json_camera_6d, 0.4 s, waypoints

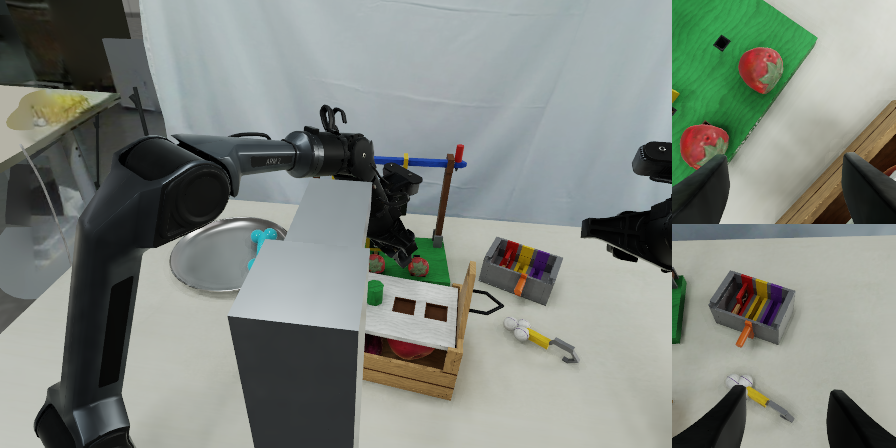R 360 26 500, 19 15 97, 97 15 -21, 41. L 98 43 723, 39 64 66, 50 46 -73, 61. Camera 566, 0 -83 -56
{"right": {"position": [0.360, 0.026, 0.500], "rotation": [0.179, -0.977, 0.118, 0.966, 0.151, -0.210], "gripper": 0.041}, "left": {"position": [0.098, 0.043, 0.723], "rotation": [0.773, -0.618, 0.144, 0.503, 0.458, -0.733], "gripper": 0.061}}

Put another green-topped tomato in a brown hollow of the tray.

{"right": {"position": [0.360, 0.026, 0.500], "rotation": [0.172, -0.977, 0.122, 0.967, 0.144, -0.210], "gripper": 0.042}, "left": {"position": [0.140, 0.049, 0.777], "rotation": [0.696, -0.703, 0.146, 0.593, 0.449, -0.668], "gripper": 0.062}}
